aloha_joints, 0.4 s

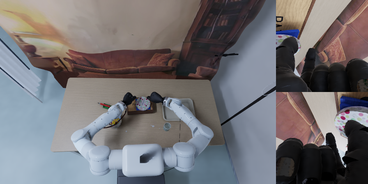R joints -47 -42 29 -79 -79 -22 -28, 542 -118 161, 14 43 -89, -58 -69 -43, 32, tips 5 -128 190, 5 -168 193, -6 -135 119, 4 -134 105, 26 -135 103. L joints 48 -47 -24 -92 70 4 -2, 543 54 153, 21 -36 -91, 77 -51 38, 31, tips 14 132 192, 18 174 189, -2 143 106, 14 142 90, 39 133 86. Camera -103 27 1410, 50 -2 -87, -4 -100 0
[0.842, -0.822, -0.415, -1.612, 1.216, 0.076, -0.027, 0.32, 0.014, 0.132, 0.192, 0.018, 0.174, 0.189, -0.002, 0.143, 0.106, 0.014, 0.142, 0.090, 0.039, 0.133, 0.086, -0.829, -0.738, 0.508, -1.382, -1.372, -0.381, -0.495, 0.36, 0.005, -0.128, 0.190, 0.005, -0.168, 0.193, -0.006, -0.135, 0.119, 0.004, -0.134, 0.105, 0.026, -0.135, 0.103]

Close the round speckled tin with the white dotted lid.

[0.840, -0.848, -0.408, -1.609, 1.239, 0.094, -0.012, 0.35, 0.014, 0.132, 0.192, 0.018, 0.173, 0.189, -0.002, 0.143, 0.106, 0.014, 0.142, 0.090, 0.039, 0.133, 0.086, -0.829, -0.738, 0.508, -1.382, -1.372, -0.381, -0.495, 0.39, 0.006, -0.129, 0.190, 0.005, -0.168, 0.193, -0.006, -0.136, 0.119, 0.004, -0.134, 0.105, 0.026, -0.135, 0.103]
